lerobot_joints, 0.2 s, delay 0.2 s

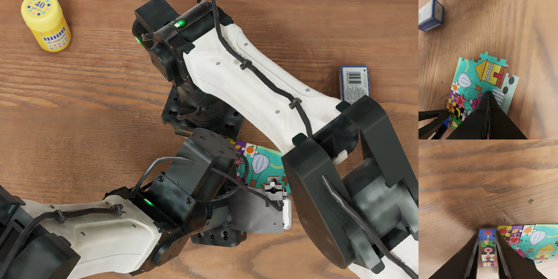R joints 41 146 126 -71 1 55, 368 63 18, -2 -3 -100, -24 -97 4, 21. L joints -37 100 35 13 7 54, 283 12 15, 41 -46 -79, -90 -5 -44, 0. Camera 5 1 850, 39 7 -92, 6 -100 -5
{"right_j1.pos": 40.5, "right_j2.pos": 146.5, "right_j3.pos": 125.8, "right_j4.pos": -71.2, "right_j5.pos": 0.9, "right_j6.pos": 54.5, "right_grip.pos": 23, "left_j1.pos": -36.6, "left_j2.pos": 99.9, "left_j3.pos": 34.6, "left_j4.pos": 12.7, "left_j5.pos": 7.3, "left_j6.pos": 54.0, "left_grip.pos": 0}

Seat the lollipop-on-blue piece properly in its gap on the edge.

{"right_j1.pos": 40.5, "right_j2.pos": 146.8, "right_j3.pos": 126.0, "right_j4.pos": -71.2, "right_j5.pos": 0.9, "right_j6.pos": 54.4, "right_grip.pos": 19, "left_j1.pos": -36.6, "left_j2.pos": 101.6, "left_j3.pos": 33.0, "left_j4.pos": 11.3, "left_j5.pos": 6.4, "left_j6.pos": 54.1, "left_grip.pos": 0}
